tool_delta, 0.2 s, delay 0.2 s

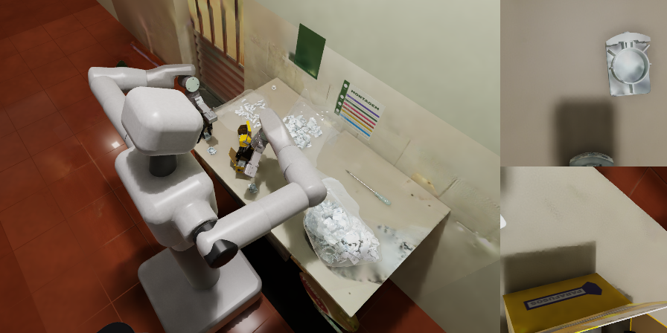R -23 1070 757, -40 91 9, -89 -41 19, 34. L -192 1106 928, 21 94 -27, -79 0 -61, 26. Camera 1127, 0 83 56, 100 -1 0

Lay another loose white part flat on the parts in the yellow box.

R502519448501500501499 L546492462501503514474
